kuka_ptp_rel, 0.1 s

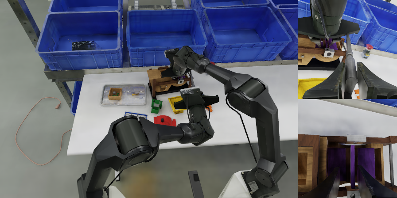R joints 30 124 -111 -22 60 30, 485 -79 124, 46 -9 -88, 12 -98 16, 22. L joints -75 114 -74 -83 -59 36, 317 -107 195, 96 -21 -20, -14 -94 31, 15. Camera -137 126 733, 62 -7 -78, -11 -99 0

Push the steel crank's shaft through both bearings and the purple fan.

R: PTP_REL {A1 0.11, A2 0.24, A3 -0.36, A4 -0.10, A5 0.32, A6 0.06}
R: GRIP(22.1)
L: PTP_REL {A1 -0.26, A2 2.13, A3 -2.06, A4 -1.30, A5 -1.21, A6 2.05}
L: GRIP(0.0)
